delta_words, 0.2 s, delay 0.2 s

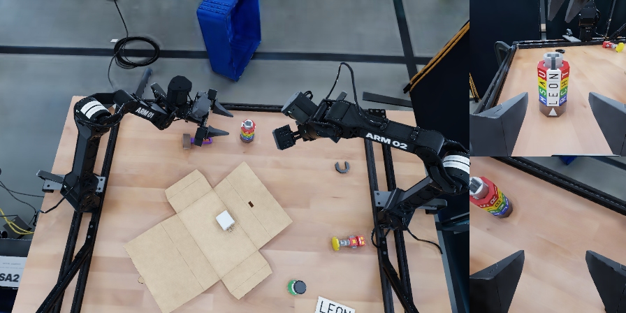R 195 851 433, -15 91 39, 93 0 37, 61. L -15 919 494, 96 21 -21, -22 0 -98, 61. Camera 992, 1 92 38, 100 -1 0

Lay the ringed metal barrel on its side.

R right 49 down 1 near 17 tipaway 1 cw 3 open 1 L right 20 down 3 near 1 cw 1 open 1
